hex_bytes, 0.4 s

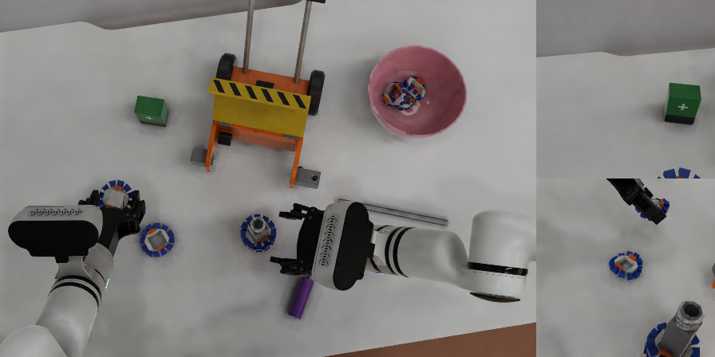R 26 892 147, -64 74 20, 20 -9 98, 58. L -219 889 200, 1 71 70, 100 0 -1, 52. Camera 975, 0 97 25, 100 0 0

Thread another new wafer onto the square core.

79F8277CD8DB7945F30007DFA016E2679804978D0B
